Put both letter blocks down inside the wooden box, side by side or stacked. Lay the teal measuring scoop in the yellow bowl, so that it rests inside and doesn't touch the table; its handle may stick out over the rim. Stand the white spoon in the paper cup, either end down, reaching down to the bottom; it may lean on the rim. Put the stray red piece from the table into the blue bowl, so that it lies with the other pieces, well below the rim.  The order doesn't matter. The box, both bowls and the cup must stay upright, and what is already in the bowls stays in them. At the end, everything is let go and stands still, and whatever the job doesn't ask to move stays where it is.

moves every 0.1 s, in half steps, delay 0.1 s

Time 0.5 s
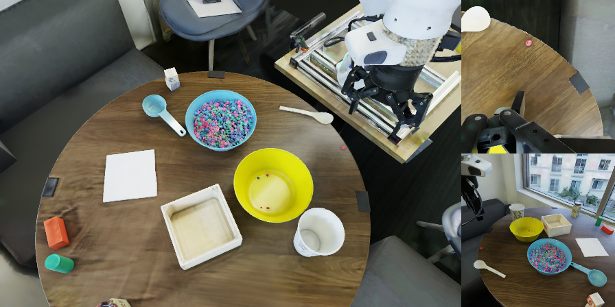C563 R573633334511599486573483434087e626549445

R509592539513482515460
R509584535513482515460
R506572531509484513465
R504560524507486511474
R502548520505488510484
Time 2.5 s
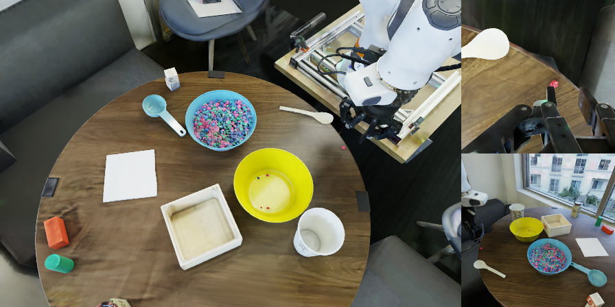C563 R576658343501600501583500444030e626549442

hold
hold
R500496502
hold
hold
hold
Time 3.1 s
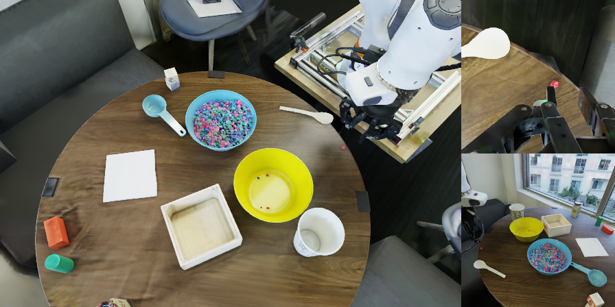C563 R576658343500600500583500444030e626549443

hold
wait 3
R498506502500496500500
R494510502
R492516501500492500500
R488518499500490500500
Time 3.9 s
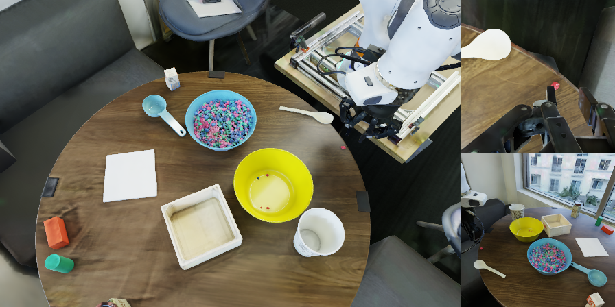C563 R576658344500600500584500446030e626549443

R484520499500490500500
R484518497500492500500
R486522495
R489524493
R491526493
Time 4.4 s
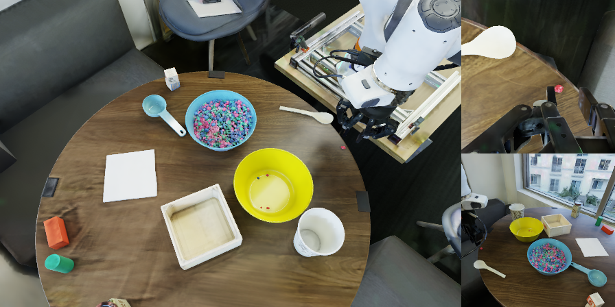C563 R575661344500600500587500450030e626549442

R491528493
R491528493
R493524493
R493524493
R493524493
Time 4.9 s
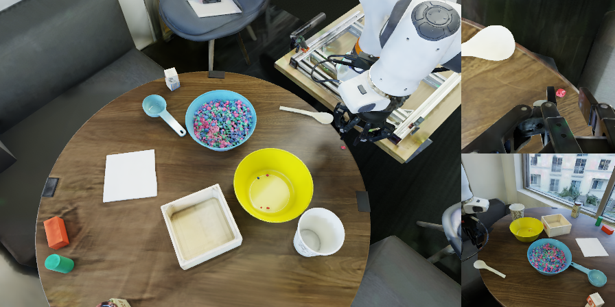C563 R575664344500600500587500450030e624549441

R493524493
R493526493
R493528493
R495524494
R495524494
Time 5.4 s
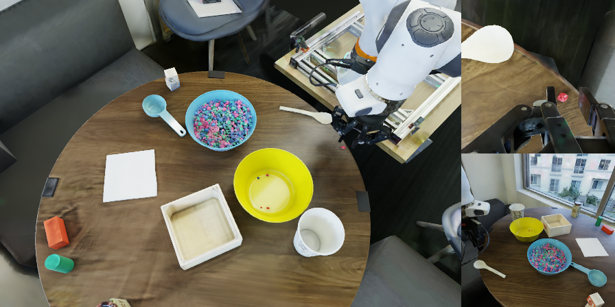C563 R574667344500600500587500450030e623548439

R495524494
R495526494
R495528494
R495528494
R495524492
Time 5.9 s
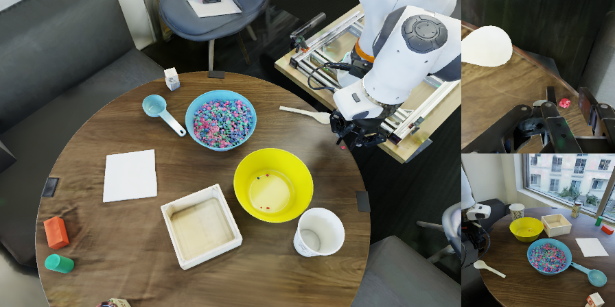C563 R574671344500600500587500451030e622548438

R495524492
R495530494
R500500500
hold
hold
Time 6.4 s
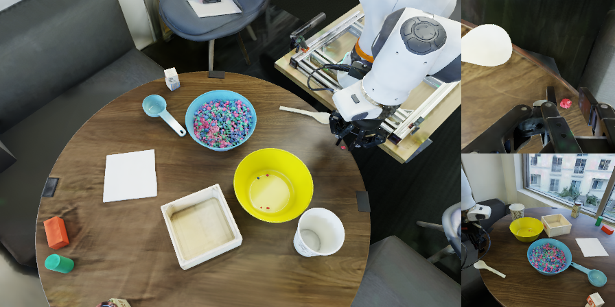C563 R574671344500600500587500451030e622548438

hold
R500500500500500500469
R500498500500500500469
R500498500500500500471
R500500500500500500481
R500500500500500500490
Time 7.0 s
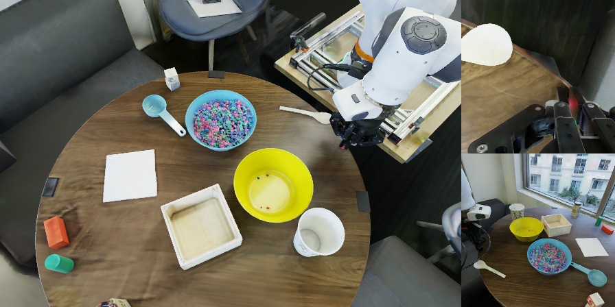C563 R574671344499600500587500451010e622548438

R500500500500500500490
R500488500500500500490
R500478500
R480458504
R459438507
R431436508
R411442511
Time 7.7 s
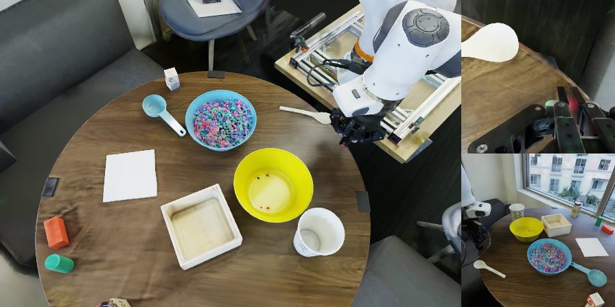C563 R572666345499600500587500451010e623548439

R399454512
R423470510
R423476506
R421478504
R407476504
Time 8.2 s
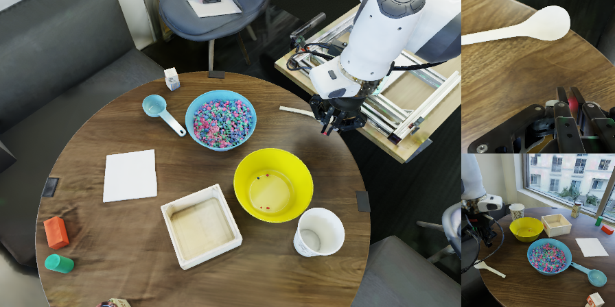C563 R558658347499600498587500450010e622548440

R421482504
R415482503
R411480503
R401476504
R419482503
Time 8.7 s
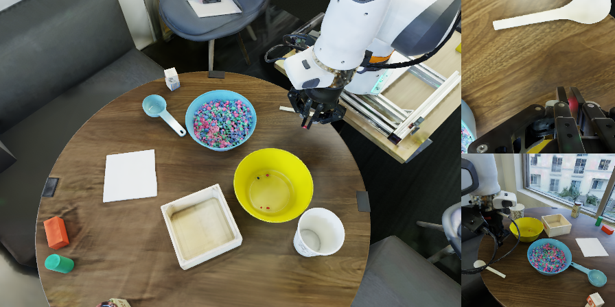C563 R545654349499600498587500450010e618548437

R415482503
R411484503
R401480506
R417486503
R411490505
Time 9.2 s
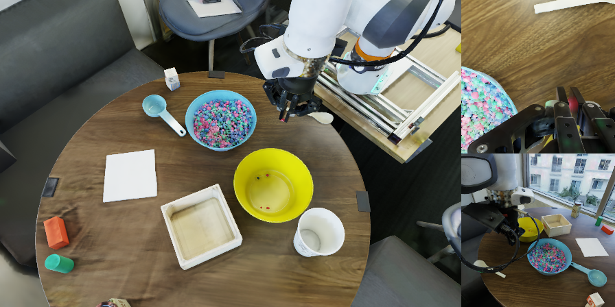C563 R531649351499600498587500450010e613548434

R407496504
R395496505
R413500505
R409508505
R407514504
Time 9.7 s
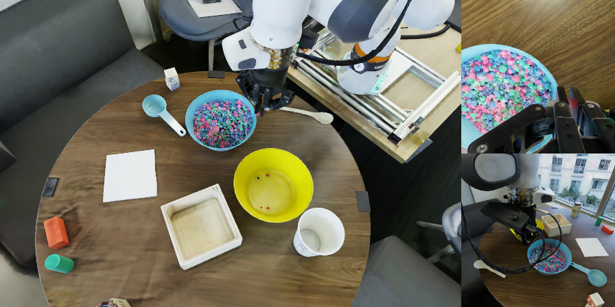C563 R516647353499600498587500450010e606549429

R401518504
R421516504
R438532501
R454542498
R462546497
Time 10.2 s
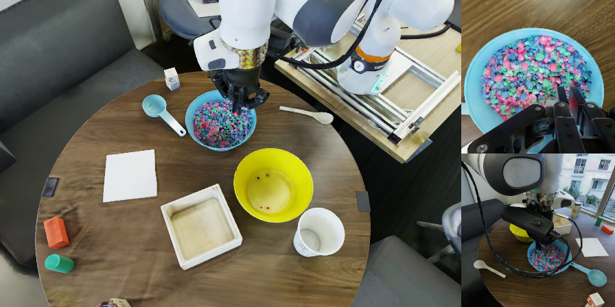C563 R504649355499600499587501450010e598551425

R462544497
R462538495
R468534493
R472532494
R477530492
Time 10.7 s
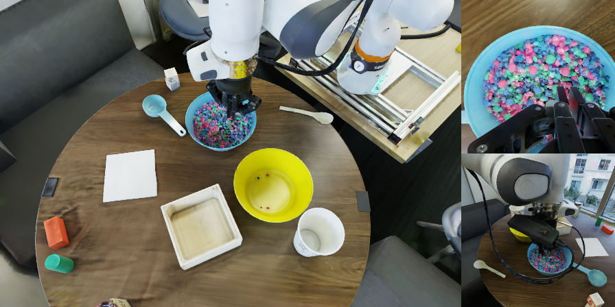C563 R501655355500600501587500451010e594553422

R481530492
R480530494
R482528495
R484524497
R486520497
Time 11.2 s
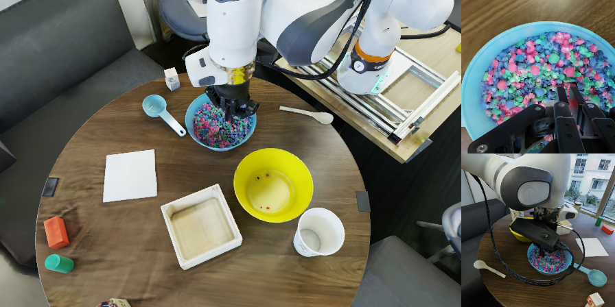C563 R500658355500600501587500451010e593554421

R486516497
R486514497
R486514497
R488514499
R492510499
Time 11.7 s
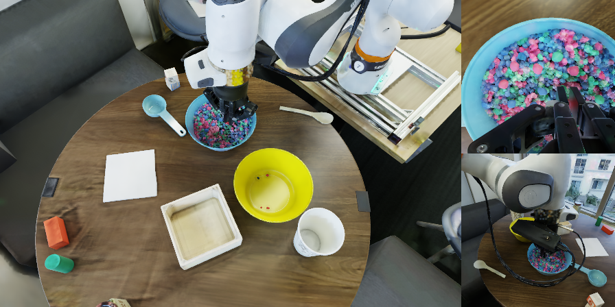C563 R499659355499600500587501451010e592554420

R496506498
R500500496
R502496496
R502496496
R502496496
R502496496
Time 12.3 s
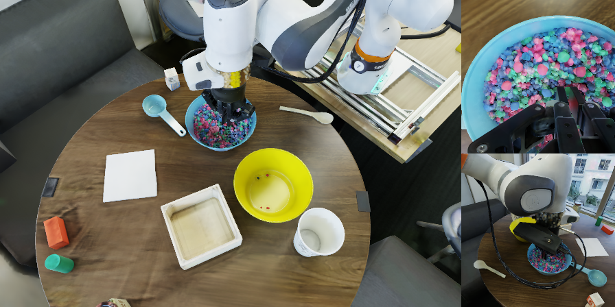C563 R498661355499600500587501451010e591554420

R502496498
R502496498
R502496498
R502496500
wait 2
R504498500
R504498500
R504500500
R504500500
R504500500
R504500500
R504500500500500498514
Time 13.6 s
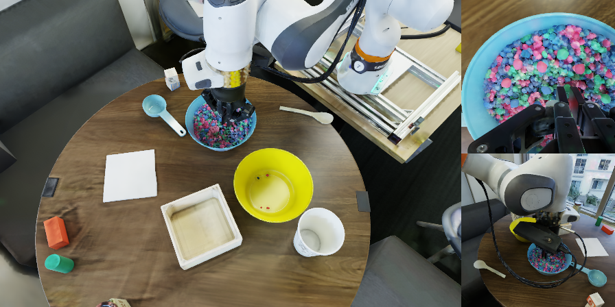C563 R498660354499600500587500451010e591554420

R504498502500500498512
R504498502502500498512
hold
hold
hold
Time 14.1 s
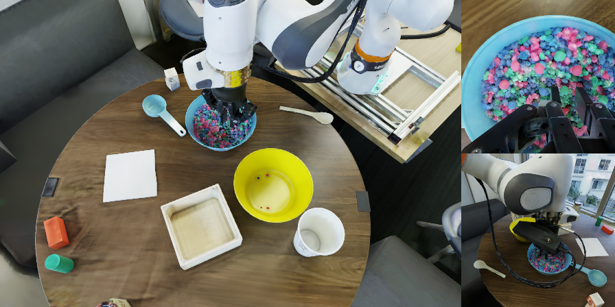C563 R499660354500600500587500451022e591554420

hold
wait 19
R500488500
R500474500
R496452504500506502500
R493432507500512504500
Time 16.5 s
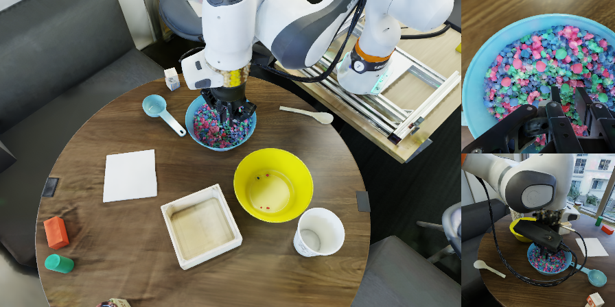C563 R498659354500600501587500451022e591554420

R489436517500526506500
R484446529499538508500
R479466538499546508527
R474480544499552510527
R472490544499554510526
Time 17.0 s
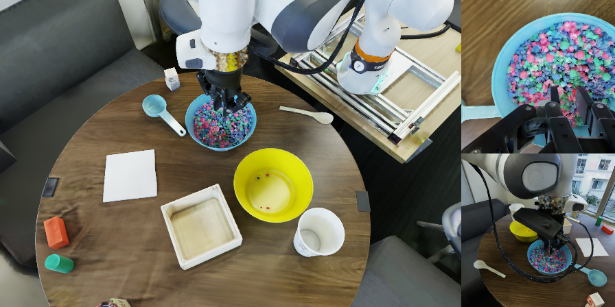C563 R495650356496600501576504435029e593553421

R471492542499556512516
R469494540497556512507
R467494539497556514500
R467494539497556514500
R467496539497556514500
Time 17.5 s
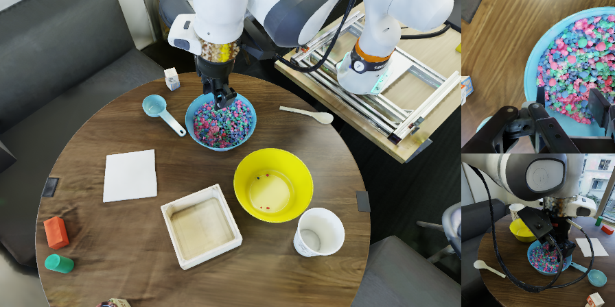C563 R489649363491599505549509413049e593553422

R467496539497554514500
R465496539497554516500
R463498539497554516500
R463498537497556514500
R463500537497556514500
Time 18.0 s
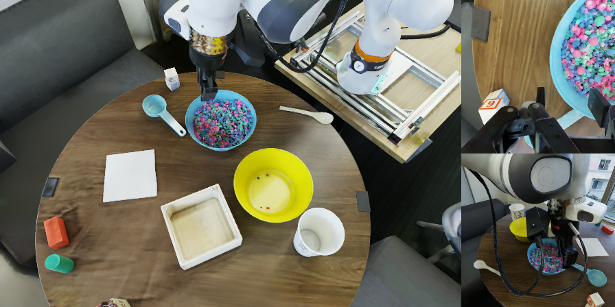C563 R483648370486599510515512402049e592553423

R461500535497556514500
R459502535499556514500
R457502535499556514500
R457502535499554512500
R459502535499554512500
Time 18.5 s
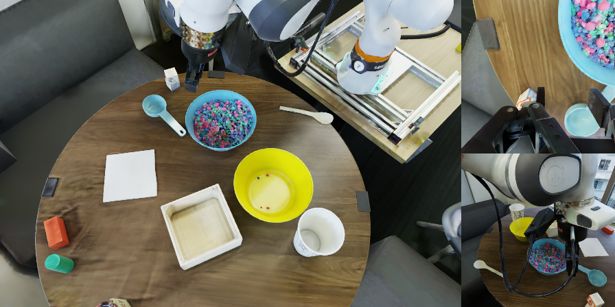C563 R477647376482597515478511403049e591554422

R461502537499556510500
R463502537499556510500
R463500537499556510500
R465500537501556510500
R465500537501556510500
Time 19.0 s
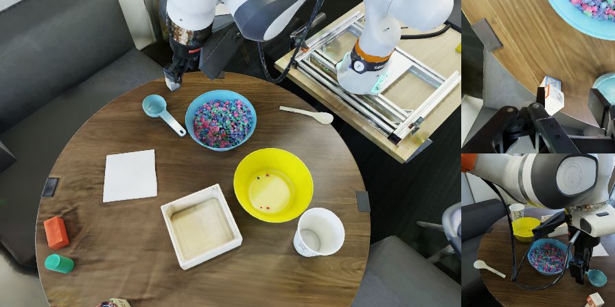C563 R470647382481596521445508417049e587556421

R465500537501556508500
R465502535501556508500
R465502533501552508500
R472502526502540506500
R476506520500532506500
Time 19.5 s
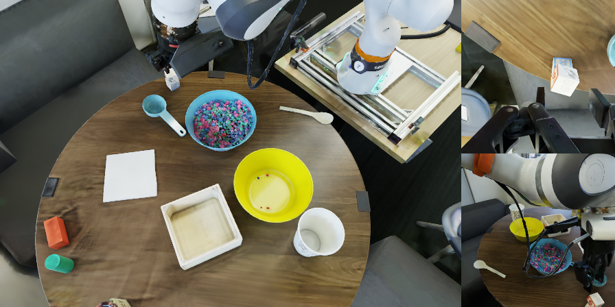C563 R464646388484595528420504440049e583558418

R482508519500528504500
R485508517500526504500
R489508515500522502500
R491512511500518502500
R493516509500514500500
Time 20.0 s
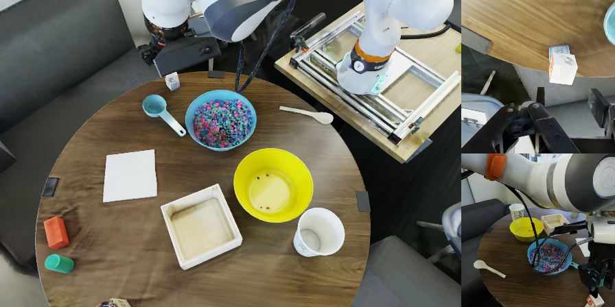C563 R460647391485594531411500454049e580560416

R497518508500510500500
R500514506500506498500
R500510504
R502504502
R502502502
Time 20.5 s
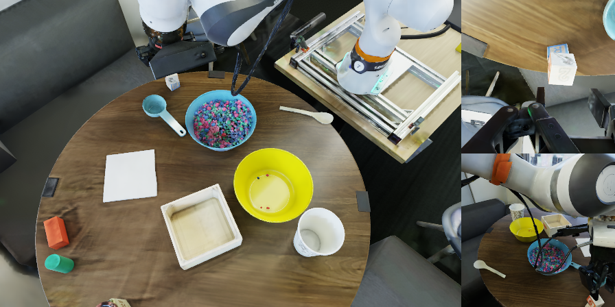C563 R459649392486594532409500459049e578561415

R504502504
R504504504
R504504502
R504504500
R504504498
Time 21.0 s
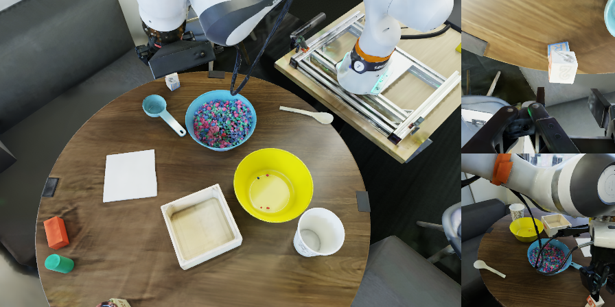C563 R459649393486594532409500459049e578561415

R504502496
R502502496
R502502496
hold
hold
hold
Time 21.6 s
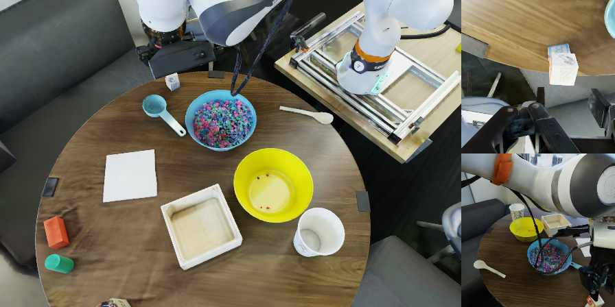C563 R460649392487594532408500460049e578562415

hold
R500512498500504500500
R500526494500508500500
R500536494500508500500
R498540496500506502500
R496536496500506502500
R496526496498504504500
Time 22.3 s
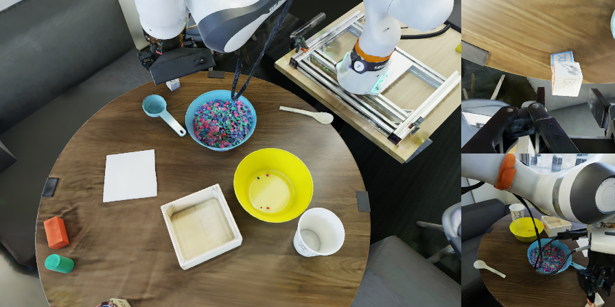C563 R460654392489594532408503461049e577563414

R494522496498504506500
R494520496498504506500
R496520498498504506500
R496524498498504506500
R496522498498504506500
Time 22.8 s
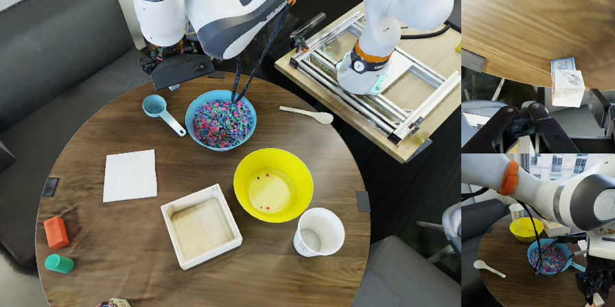C563 R460658392490594533408503462049e576564413

R496516498498504506500
R496510498498502506500
R496506496498502506500
R496504496498502506500
R498504498498502506500
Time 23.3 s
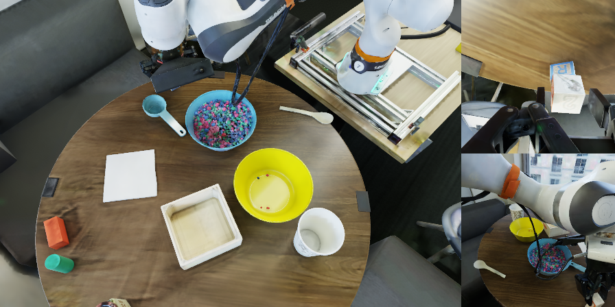C563 R460660392489594532408502462049e575564413

hold
hold
R504496502
R504494504
R504492504
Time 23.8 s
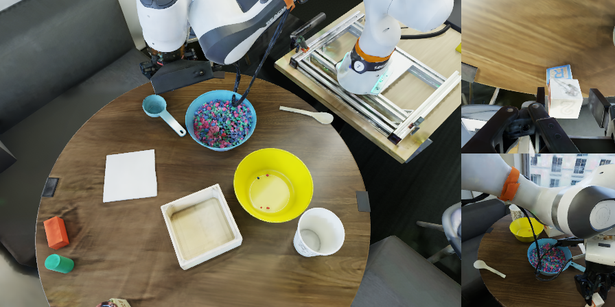C563 R459661391488594531407500463049e575564413

R502494502
R502496502
hold
hold
R498500502502500500460
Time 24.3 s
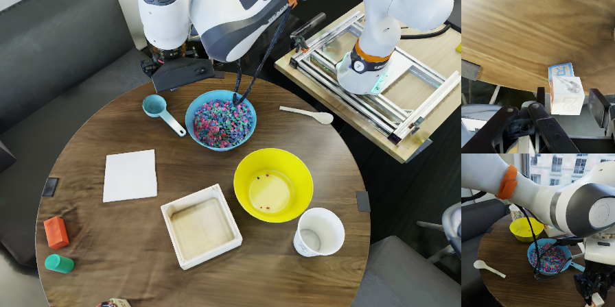C563 R460660392487594531407500463049e576563413

R498500500500500500460
R498500500500500500460
R498500500500500500462
R498500500500500500470
R498500500500500500470
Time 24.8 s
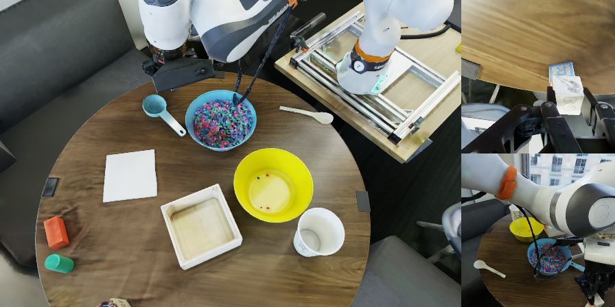C563 R460660392487594532407500463030e576563413

R498490498500500500470
R498480498
R501464482500490500490
R505452468500480498490
R513452445500464498490
R518456429502452496490
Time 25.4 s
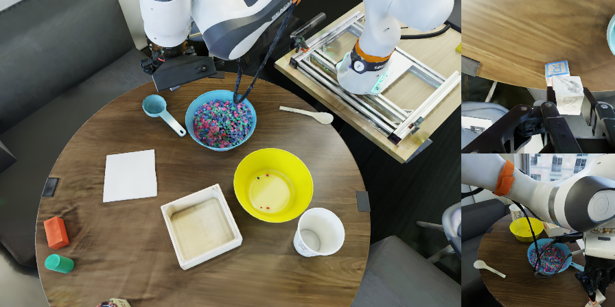C563 R460656389485594531409499459030e577562414

R520464421502446496490
R523472418502442496490
R521476419500442498490
R522478424500440498490
R522478426500440498490
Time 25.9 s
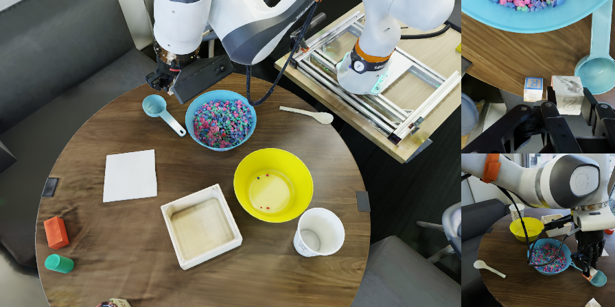C563 R463650374476594525426499432030e581560413

R522478426500440498490
R522480424502440498490
R522482424502440498490
R522488424502440498490
R522494424502440498490
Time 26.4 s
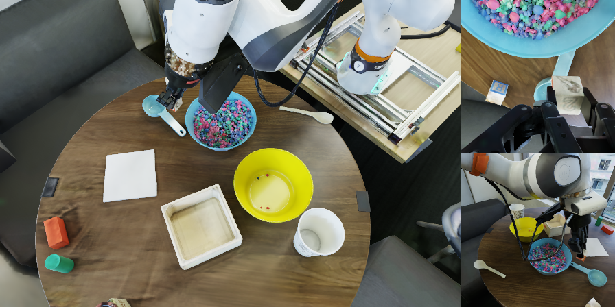C563 R466646358469594515455499411030e584559414

R520498423500440498490
R522502422500442496490
R523502420500442496490
R523504418498442496490
R521506415498442496490
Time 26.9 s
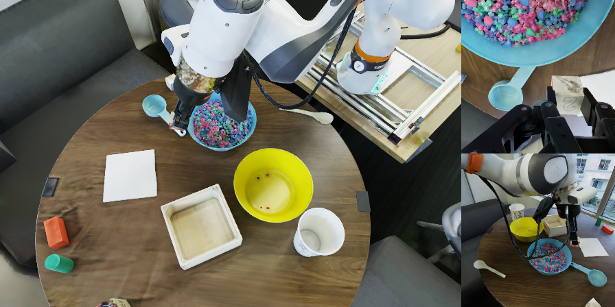C563 R470645343464593505489501401030e586559413

R517508417498442494490
R515510415498442494490
R511512415498442494490
R505510410498442496490
R501510410498442496490
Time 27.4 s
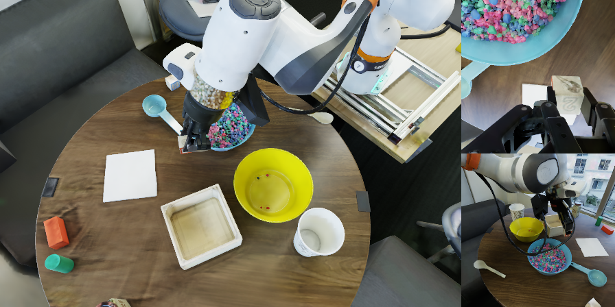C563 R476645328466594493524502403030e586559411

R500510408496442496490
R498510407496442496490
R498508407496442496490
R498508405496442496490
R498508405496442496490
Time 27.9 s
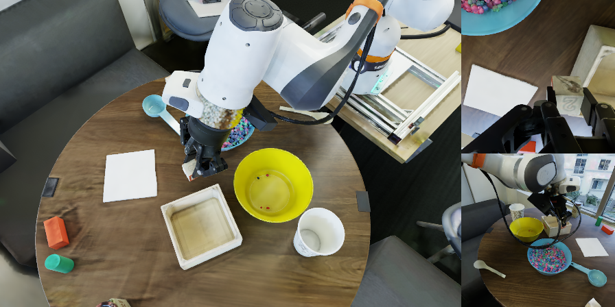C563 R480645313470594483556503417030e582562407

R500508406496442496490
R499510410497444494490
R499510418498448494490
R495508433499458492490
R495508443499464492490
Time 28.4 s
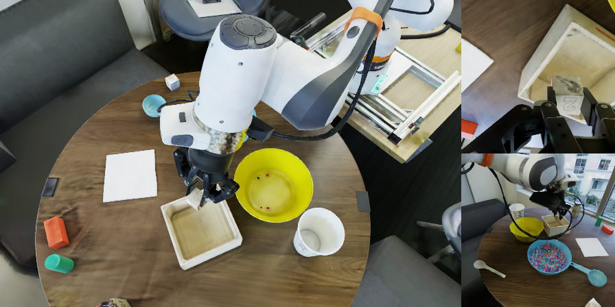C563 R483646298477594474580503441030e577567403

R494510453497470492490
R493510459497474492490
R493510467497478492490
R494510471497480492490
R494508477497484492490
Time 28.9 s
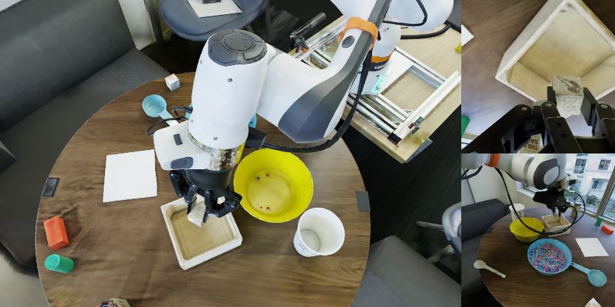C563 R484647291481594471589504454030e574572400

R494510479497486492490
R493512481497486492490
R493516483497486492490
R493514487497490492490
R493510491497492492490
